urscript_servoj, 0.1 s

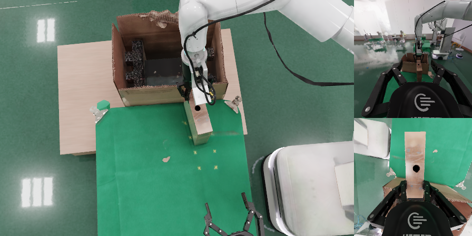R joints 132 -55 -136 46 -41 -78 -12, 411 -279 231, -5 23 -97, 98 17 -1, 45. L joints -62 36 16 -73 42 85 -10, 381 59 495, 20 -97 -11, -98 -20 -5, 90. Camera 497 59 1327, -2 -24 -97, -100 6 0
servoj([2.3058, -0.9586, -2.3746, 0.7986, -0.7217, -1.3646, -0.2108]) # right
rq_move(139) # right
servoj([-1.0758, 0.6213, 0.2749, -1.2692, 0.7267, 1.4866, -0.1817]) # left
rq_move(25) # left

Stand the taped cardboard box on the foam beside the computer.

servoj([2.3831, -0.9576, -2.3805, 0.8527, -0.7183, -1.3787, -0.1442]) # right
rq_move(255) # right
rq_move(135) # left
